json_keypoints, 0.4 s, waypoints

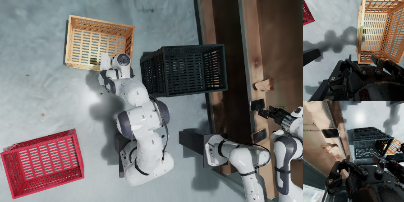R 286 -344 910, 35 3 -94, -4 100 2, 88. L 541 404 422, 0 -1 -100, 100 -7 0, 79. Camera 366 614 1901, -3 -30 -95, -1 -95 30
{"right": {"points": [244.8, -347.7, 1022.4, 288.5, -398.1, 908.9, 284.4, -290.4, 910.8]}, "left": {"points": [541.3, 405.0, 541.7, 590.3, 400.8, 421.6, 491.8, 407.5, 421.8]}}

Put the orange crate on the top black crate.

{"right": {"points": [244.9, -347.9, 1022.3, 288.4, -398.1, 908.8, 284.3, -290.4, 910.7]}, "left": {"points": [569.5, 495.3, 421.5, 618.3, 490.1, 301.3, 519.6, 499.7, 301.7]}}
